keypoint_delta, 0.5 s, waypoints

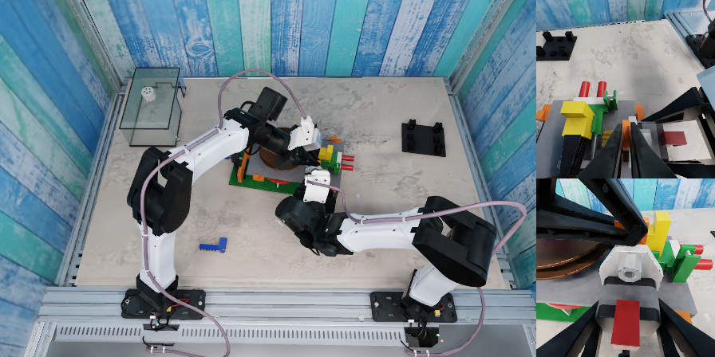R 103 838 457, 9 37 93, 99 0 -10, 43. L 103 777 493, 83 53 -15, -17 -1 -98, 6. Camera 949, -1 87 49, 100 2 0

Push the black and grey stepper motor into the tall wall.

R501501502475500503524500498 L500501500496500475505501526
